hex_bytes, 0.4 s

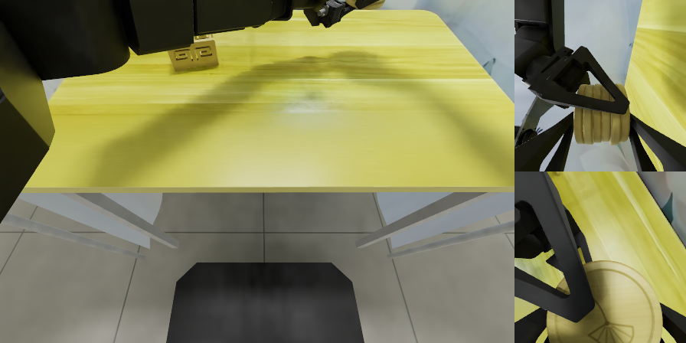R 217 182 509, -44 87 24, 47 0 88, 76. L 192 166 501, 98 0 20, 0 100 1, 65. Base. Camera 310, 0 87 49, 100 0 0

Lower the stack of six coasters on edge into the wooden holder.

8337E27F38008008005D77EB7CC7B67F77E37EF94E800800800
